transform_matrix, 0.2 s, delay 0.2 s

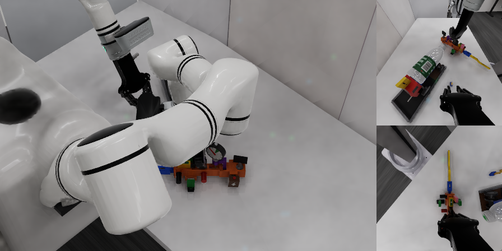R 343 -48 58, 12 -12 -98, 72 70 0, 8. L 379 194 51, 1 -50 -86, -100 -1 -1, 21. Camera -194 -531 1012, 47 46 -75, 70 -71 0
right matrix: -0.688 0.715 0.124 0.343 0.704 0.699 -0.125 -0.048 -0.176 0.001 -0.984 0.058; gripper: 0.008
left matrix: 0.008 -1.000 0.013 0.379 -0.865 -0.013 -0.502 0.194 0.502 -0.007 -0.865 0.051; gripper: 0.021

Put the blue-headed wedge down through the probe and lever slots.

right gripper: 0.000
left matrix: 0.006 -1.000 0.011 0.378 -0.864 -0.011 -0.503 0.177 0.503 -0.007 -0.864 0.023; gripper: 0.022
